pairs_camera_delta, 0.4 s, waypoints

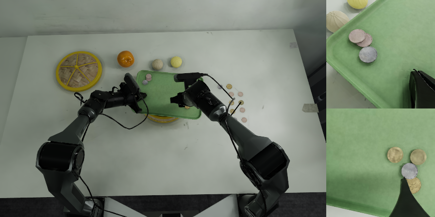R 98 -33 861, -1 6 100, 99 -10 2, 35. L -83 -54 912, 65 -13 75, 52 79 -32, 0. Camera 912, -2 -36 -93

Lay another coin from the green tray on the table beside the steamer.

R: position x=-5 y=+4 z=+41 rotation rx=+0.2 ry=+0.0 rz=-0.3 grip=-1 | L: position x=+0 y=+0 z=+0 rotation rx=+0.0 ry=+0.1 rz=+0.1
